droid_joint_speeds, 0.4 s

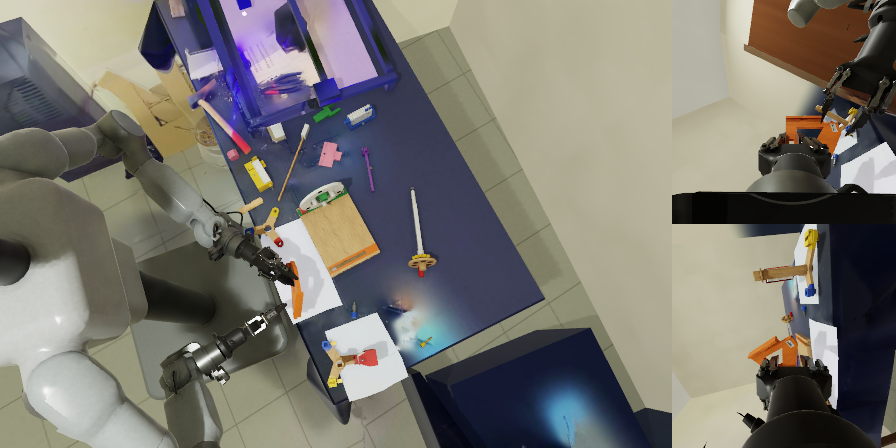R joints -12 32 -107 114 -164 36 -87, 359 -177 120, 96 25 -13, -17 14 -98, 54. L joints 42 -58 43 -92 34 -6 -33, 415 -135 189, 58 -79 22, -30 -45 -84, 28. Camera 461 -308 1344, 9 23 -97, 93 -36 0

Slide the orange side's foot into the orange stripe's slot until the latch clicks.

[-0.10, -0.06, 0.05, 0.02, -0.08, 0.02, 0.00, 0.40, 0.00, 0.00, 0.00, 0.00, 0.00, 0.00, 0.00, 1.00]
